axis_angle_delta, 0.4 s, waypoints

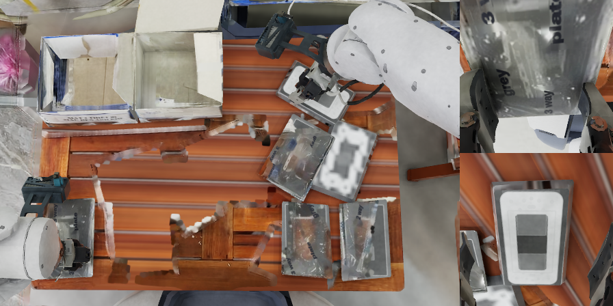R 534 -81 49, 14 27 -95, 89 -45 1, 99. L 196 306 27, 1 -1 -100, 7 -100 1, 71. Camera 166 31 988, 23 2 -97, 7 -100 0

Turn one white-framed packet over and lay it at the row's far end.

right position: 0.0 0.3 -2.3; rotation: -0.87 0.48 -0.03 2.4; gripper: 9.8
left position: 0.0 0.0 -0.6; rotation: 1.00 -0.06 -0.02 0.5; gripper: 3.1
